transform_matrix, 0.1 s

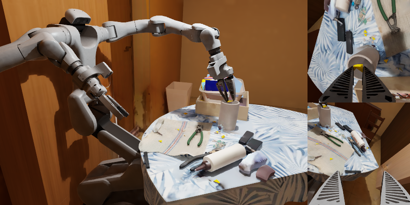R 369 -271 191, 76 0 -65, 30 -89 34, 119. L 753 166 164, 40 -3 -92, -86 32 -39, 26. Camera 729 -915 510, -32 88 -34, 94 34 0
right matrix: 0.581 0.301 0.756 0.369 0.456 -0.890 0.003 -0.271 0.674 0.343 -0.655 0.191; gripper: 0.119
left matrix: -0.310 -0.863 0.398 0.753 -0.945 0.325 -0.033 0.166 -0.101 -0.387 -0.917 0.164; gripper: 0.026

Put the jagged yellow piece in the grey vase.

left matrix: -0.318 -0.857 0.405 0.752 -0.943 0.332 -0.036 0.163 -0.104 -0.393 -0.913 0.165; gripper: 0.041
